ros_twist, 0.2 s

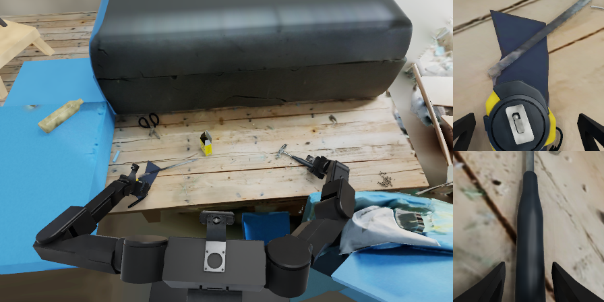R 590 -438 23, 56 37 -74, 80 -46 38, 44. L 423 410 55, 54 -18 -82, -30 -95 1, 98. Camera -168 -41 1265, 55 3 -83, 5 -100 0

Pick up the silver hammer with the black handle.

right_twist: {linear: {x: 0.004, y: -0.004, z: -0.012}, angular: {x: 0.00, y: 0.00, z: 0.00}}
right_gripper: {position: 0.044}
left_twist: {linear: {x: -0.018, y: 0.004, z: 0.044}, angular: {x: 0.00, y: 0.00, z: 0.00}}
left_gripper: {position: 0.100}
